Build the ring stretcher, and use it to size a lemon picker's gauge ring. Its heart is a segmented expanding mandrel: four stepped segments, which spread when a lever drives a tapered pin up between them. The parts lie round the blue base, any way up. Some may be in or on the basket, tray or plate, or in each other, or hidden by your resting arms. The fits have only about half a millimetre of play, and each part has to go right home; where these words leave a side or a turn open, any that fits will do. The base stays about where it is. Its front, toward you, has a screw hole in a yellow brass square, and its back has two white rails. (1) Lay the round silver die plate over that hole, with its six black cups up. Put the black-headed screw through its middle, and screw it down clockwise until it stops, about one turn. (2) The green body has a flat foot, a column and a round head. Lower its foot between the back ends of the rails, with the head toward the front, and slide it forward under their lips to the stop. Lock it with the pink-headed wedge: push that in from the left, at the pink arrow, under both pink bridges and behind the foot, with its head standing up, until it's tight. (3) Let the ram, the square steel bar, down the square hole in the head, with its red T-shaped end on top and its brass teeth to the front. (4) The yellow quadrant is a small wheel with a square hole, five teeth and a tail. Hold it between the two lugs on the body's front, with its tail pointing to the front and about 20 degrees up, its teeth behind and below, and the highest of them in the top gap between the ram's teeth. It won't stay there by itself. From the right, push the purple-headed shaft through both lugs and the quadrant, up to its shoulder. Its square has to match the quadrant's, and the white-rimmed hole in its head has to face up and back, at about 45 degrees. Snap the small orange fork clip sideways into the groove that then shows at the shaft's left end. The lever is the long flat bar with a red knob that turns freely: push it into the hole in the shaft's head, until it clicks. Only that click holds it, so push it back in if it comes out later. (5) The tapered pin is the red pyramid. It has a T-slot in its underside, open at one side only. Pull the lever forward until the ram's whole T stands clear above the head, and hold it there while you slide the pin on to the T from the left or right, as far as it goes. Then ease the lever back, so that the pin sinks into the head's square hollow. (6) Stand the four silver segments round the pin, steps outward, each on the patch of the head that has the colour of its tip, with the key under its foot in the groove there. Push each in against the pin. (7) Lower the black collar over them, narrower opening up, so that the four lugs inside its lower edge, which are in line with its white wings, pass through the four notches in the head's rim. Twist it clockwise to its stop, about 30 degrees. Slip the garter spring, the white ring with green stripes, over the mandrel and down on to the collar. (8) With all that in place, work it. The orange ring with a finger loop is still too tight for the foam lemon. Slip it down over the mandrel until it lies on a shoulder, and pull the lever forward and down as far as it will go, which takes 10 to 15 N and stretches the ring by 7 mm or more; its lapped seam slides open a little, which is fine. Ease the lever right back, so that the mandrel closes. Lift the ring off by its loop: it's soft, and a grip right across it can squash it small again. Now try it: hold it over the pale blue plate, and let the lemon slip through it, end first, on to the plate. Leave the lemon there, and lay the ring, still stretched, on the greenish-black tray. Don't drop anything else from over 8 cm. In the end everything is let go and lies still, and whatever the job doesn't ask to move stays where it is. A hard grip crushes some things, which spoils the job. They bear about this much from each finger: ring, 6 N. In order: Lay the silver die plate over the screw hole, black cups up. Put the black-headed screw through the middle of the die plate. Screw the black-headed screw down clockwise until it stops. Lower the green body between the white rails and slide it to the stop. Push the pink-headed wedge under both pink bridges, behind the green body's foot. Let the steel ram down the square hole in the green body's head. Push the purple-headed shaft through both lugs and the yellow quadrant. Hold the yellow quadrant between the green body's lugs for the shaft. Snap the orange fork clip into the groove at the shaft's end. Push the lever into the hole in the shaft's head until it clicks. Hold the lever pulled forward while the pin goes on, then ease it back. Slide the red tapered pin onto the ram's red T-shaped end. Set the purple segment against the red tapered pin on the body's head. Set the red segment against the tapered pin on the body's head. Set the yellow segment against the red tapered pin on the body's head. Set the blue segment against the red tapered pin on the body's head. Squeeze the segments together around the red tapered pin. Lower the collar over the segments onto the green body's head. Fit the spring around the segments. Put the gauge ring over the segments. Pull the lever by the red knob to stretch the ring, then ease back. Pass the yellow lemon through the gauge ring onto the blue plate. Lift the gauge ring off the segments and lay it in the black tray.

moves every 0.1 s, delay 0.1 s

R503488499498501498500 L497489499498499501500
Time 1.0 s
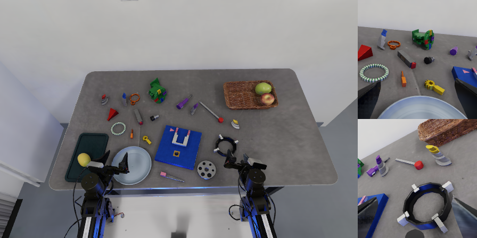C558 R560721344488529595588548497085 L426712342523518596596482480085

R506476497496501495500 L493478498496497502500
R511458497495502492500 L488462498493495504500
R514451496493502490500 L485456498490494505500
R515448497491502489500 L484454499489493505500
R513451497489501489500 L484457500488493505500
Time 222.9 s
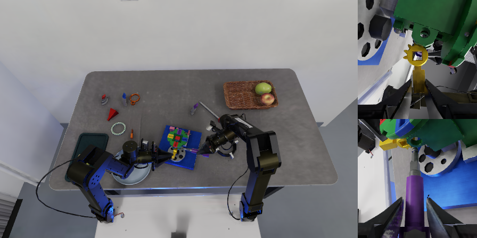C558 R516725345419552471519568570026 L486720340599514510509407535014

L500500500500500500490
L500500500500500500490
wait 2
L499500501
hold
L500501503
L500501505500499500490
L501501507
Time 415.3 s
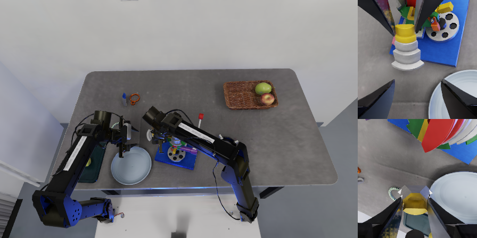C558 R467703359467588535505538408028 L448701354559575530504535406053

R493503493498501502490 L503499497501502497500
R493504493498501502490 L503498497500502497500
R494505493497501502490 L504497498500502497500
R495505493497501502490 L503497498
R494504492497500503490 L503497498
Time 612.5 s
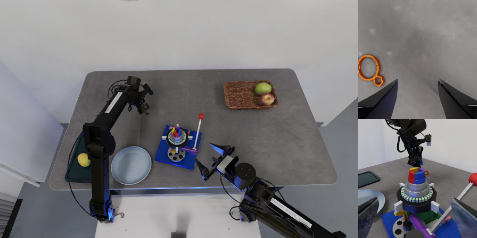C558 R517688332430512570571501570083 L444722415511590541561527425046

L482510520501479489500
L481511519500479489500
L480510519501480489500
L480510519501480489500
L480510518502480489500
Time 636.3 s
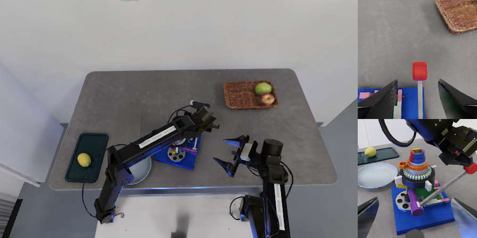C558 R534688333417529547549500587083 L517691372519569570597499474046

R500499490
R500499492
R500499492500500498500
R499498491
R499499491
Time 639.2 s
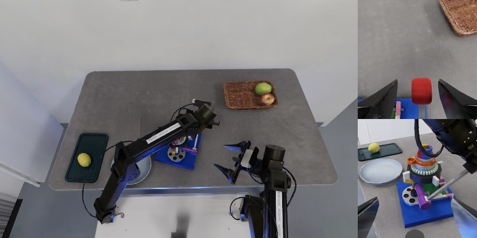C558 R534688327418532547550500587083 L519698381518569570597500475046

L502500499499501499460
L502500499499501499467
L502500499500500500481
L502500499500500500481
L501500499500500500481
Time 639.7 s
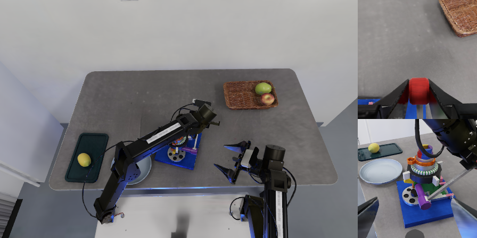C558 R534688327418532547550500587083 L519699381518569570597500475019

hold
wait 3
L498493492
L495486484
L492479474
L490476468
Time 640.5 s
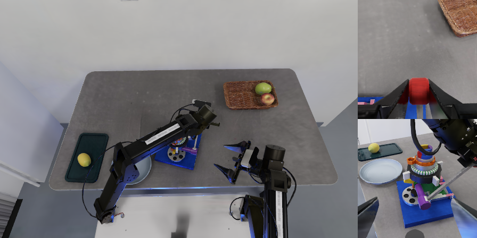C558 R534688327418532547550500587083 L519696378518568571597500475019

L489480465498501500490
L489483464
L492491476
L492494474
L489493466
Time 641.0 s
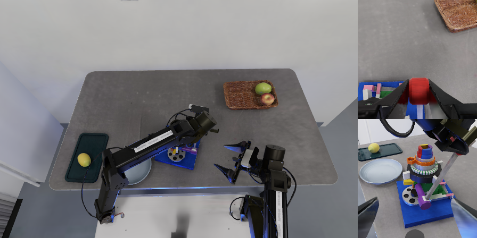C558 R534688327418532547550500587083 L515687366519568571597499475020

L488495458497501502490
L488499457495502504490
L488504458493503505490
L487509458491504506490
L486513457489505507490
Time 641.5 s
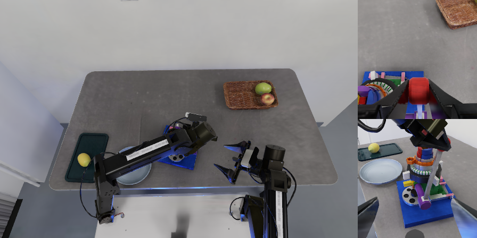C558 R534688327418532547550500587083 L512684355518567572597499476020

L485516457487505508490
L484519456485505509490
L483522454484505510490
L482525451483506510490
L481527449481506510490
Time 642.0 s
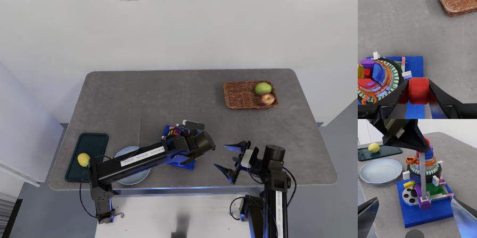C558 R534688327418532547550500587083 L509684345518571568597499476020

L480529447480506511490
L480531446479506511490
L480533446479505511490
L480535445478505511490
L480537445477505511490
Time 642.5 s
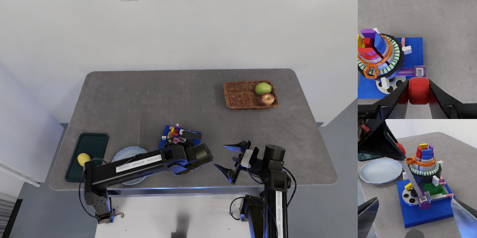C558 R534688327418532547550500587083 L506688334517577562597499475020

L480538447476504511490
L482538450476504511490
L481541448474503511490
L481543448473503511490
L481543449472503511490
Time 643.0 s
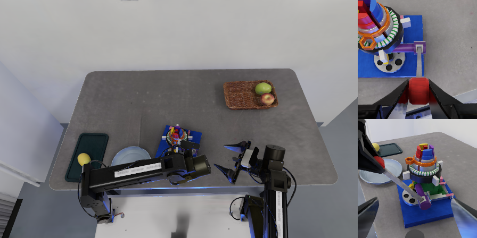C558 R534688327418532547550500587083 L504693324515583554597499475020

L482540454474503511490
L483536459476503510490
L484533460477503510490
L485531462478503510490
L484530464480503510490
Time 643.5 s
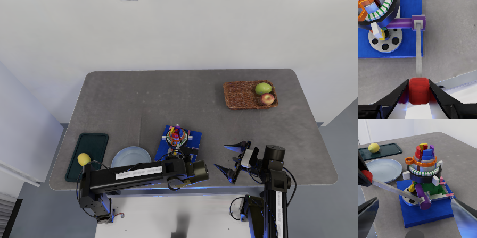C558 R534688327418532547550500587083 L502700318513589544597498474020

L484527466481503510490
L485525468482503510490
L484525467482502510490
L484525467481502510490
L484524467482502509490
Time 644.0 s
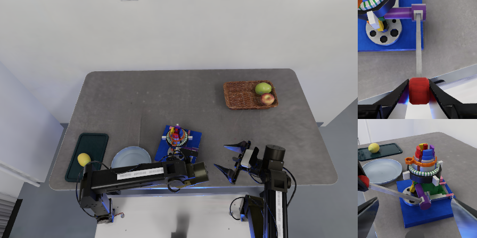C558 R534688327418532547550500587083 L502703316512591541597499474020

L484523468482503509490
L485521468482503509490
L485521469482503509490
L484522469482502510490
L485522469482502510490
L484522469482502509490
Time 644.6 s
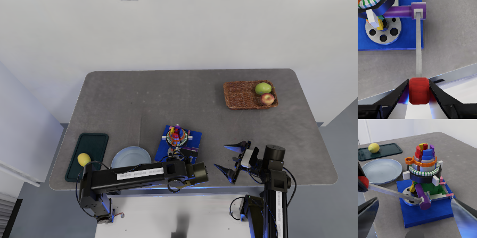C558 R534688327418532547550500587083 L502703316512591540597499474020

L484523468482503509490
L485522468482503509490
L485521469483502509490
L485521469483502509490
L483523467481503510490
L482525465480503510490
L483525465480503510490
L483524464480503510490
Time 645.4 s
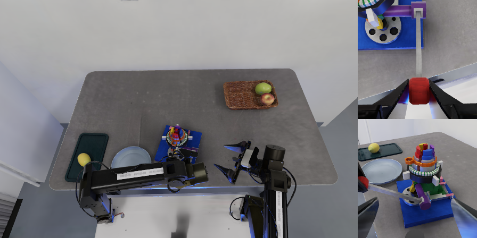C558 R534688327418532547550500587083 L501703316512591540597498474020

L483524462479503510490
L483524463479502510490
L483524463479502510490
L483524463479502510490
L483524463479502510490
L483524463479503510490
L483524463479503510490
L483524463479503510490
L483523463479502510490
L487517472484502508490
L491510480489501506490
L495503491495501504490
L500495502501500502490
L503488511506500500490
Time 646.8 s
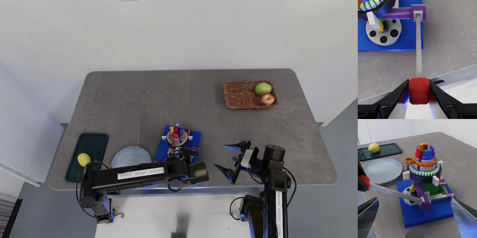C558 R534688327418532547550500587083 L502702317512590542597499475020

L505482518509500499490
L507477525511500498490
L508472531513501497490
L509475533512501497490
L509478535511501498490
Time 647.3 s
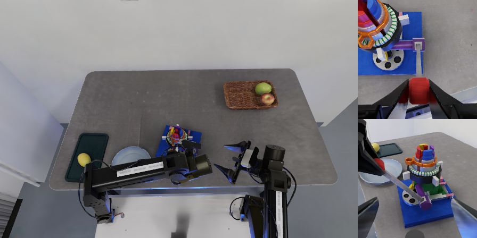C558 R534688327418532547550500587083 L505692327515582555597499475020

L506487523507501499490
L506490523506501499490
L507490529507501499490
L506491524505500499490
L507494525505500499490
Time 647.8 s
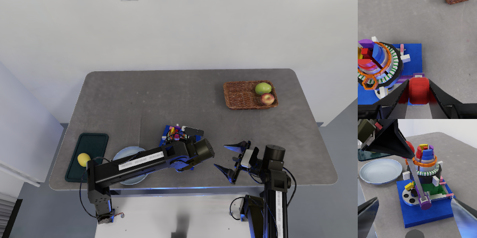C558 R534688327418532547550500587083 L509686340518574565597499475020

L507496529506501500490
L506497524505501500490
L507499526
L508501530502501501490
L506502524
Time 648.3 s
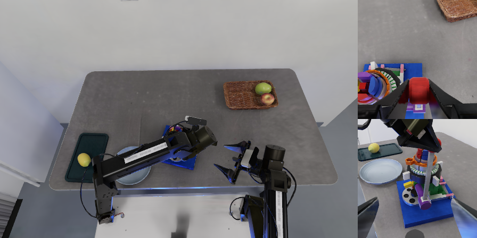C558 R534688327418532547550500587083 L512684353518569570597499475020

L506505523
L508508527
L506507523
L506511523
L507512523
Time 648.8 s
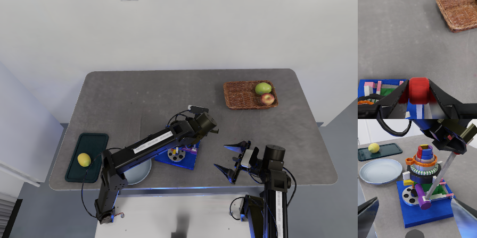C558 R534688327418532547550500587083 L515687365518568571597499476020

L506512521
L505512516
L504511514
L504512513
L504510511
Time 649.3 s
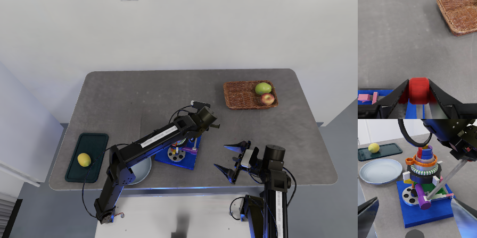C558 R534688327418532547550500587083 L518693374518569570597499476020

L503508508
L502505505
L502505504
L502505504
L502506505
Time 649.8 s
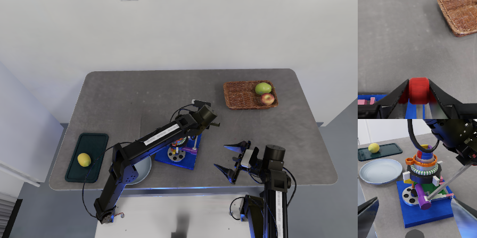C558 R534688327418532547550500587083 L519696378518569570597500475020

L502506505
L502506505
L501504503
L501502501
hold
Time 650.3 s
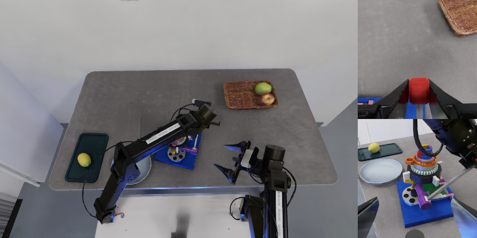C558 R534688327418532547550500587083 L519698380518569570597500475020

hold
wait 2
L500501500500501500521
L500501500500501500521
L500500500500500500517
L500498499
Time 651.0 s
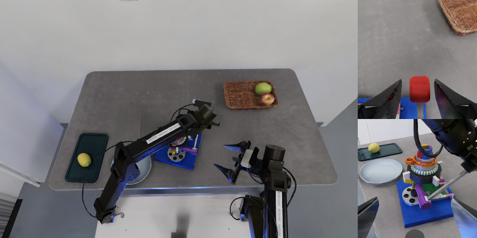C558 R534688327418532547550500587083 L519698380518569570597500474038

hold
hold
hold
hold
hold
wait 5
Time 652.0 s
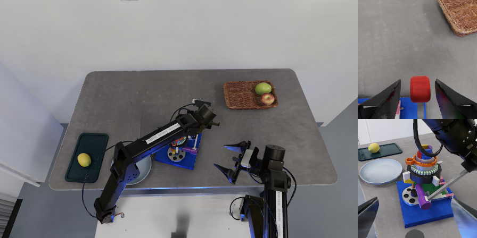C558 R534688327418532547550500587083 L519698380518569570597500474039

hold
L499495495
L497490490
L493483483
L491480480
L479486493499497501500
L468495506498495502500
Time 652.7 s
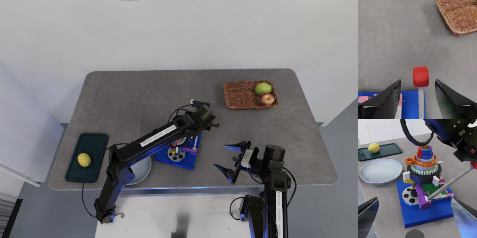C558 R534688327418532547550500587083 L517691374519569570597499474039

L475501510498496502500
L476503512498496502506
L474505512497496502506
L467505516497495501500
L463505517498495501500
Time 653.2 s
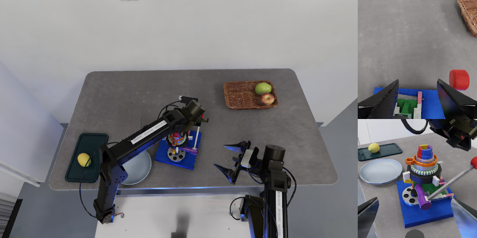C558 R534688327418532547550500587083 L503691379511571569599501483044

L466505515498496501500
L468504514498496501500
L466504513498496500507
L465504511498495500507
L465504510498495500500
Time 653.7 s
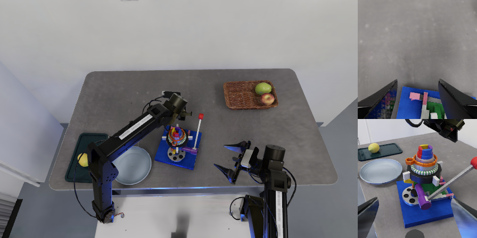C558 R534688327418532547550500587083 L485694386503574568600502493048

L465505508498496500500
L464506507498496500500
L465505507499495500500
L465505506498495500507
L464505504498495500507
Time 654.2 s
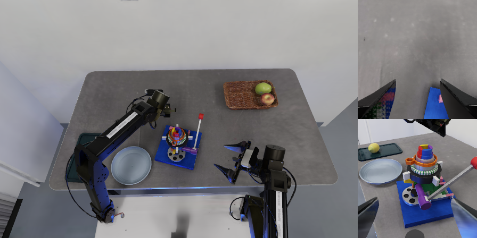C558 R534688327418532547550500587083 L467696390496576565600503503052

L464506502498495500500
L464506500498496500500
L464506499498496500500
L464506499498495500500
L465506497499495499508
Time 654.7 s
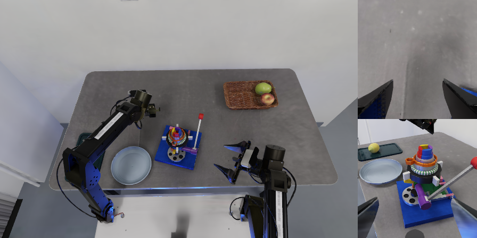C558 R534688327418532547550500587083 L448699389489578562599504513056

L465508495499495499508
L465507494499495499500
L466507493498495499500
L466507491498495499500
L466508490498495499500
